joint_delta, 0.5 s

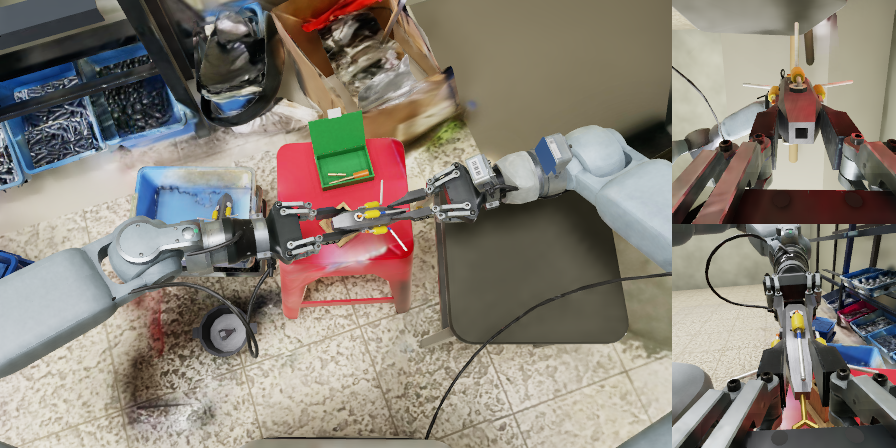R joints 44 34 -101 88 94 26 -75, 404 -80 578, -22 97 -12, 97 23 0, 19. L joints 140 20 -88 -122 103 8 -24, 390 -9 566, 21 -95 -21, 98 22 0, 29. Camera 154 3 1285, 31 1 -95, 0 -100 -1

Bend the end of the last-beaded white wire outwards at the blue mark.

R473499520490500506493481 L500500500500500501500471
